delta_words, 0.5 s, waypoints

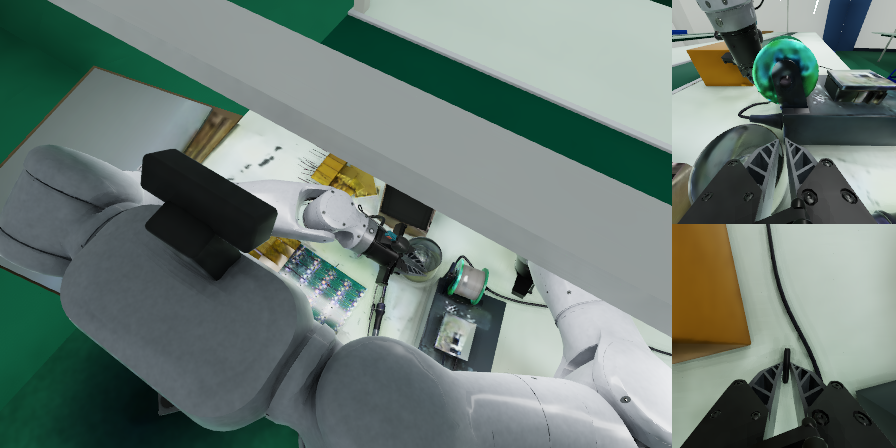R 423 800 214, 23 95 -21, -61 -3 -79, 7. L 185 763 234, 82 49 -31, -35 0 -94, 7. Camera 820, 0 91 42, 100 0 0

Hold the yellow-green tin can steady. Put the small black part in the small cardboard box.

R left 37 up 61 away 74 tipaway 7 ccw 26 tipleft 5 close 7 L left 29 up 1 away 16 tipaway 0 close 7
